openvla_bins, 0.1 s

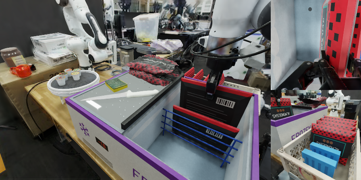R 290 12 502, 13 81 58, -60 53 -60, 37. Camera 553, -1 -87 -50

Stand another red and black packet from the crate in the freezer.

128 137 133 128 128 128 1
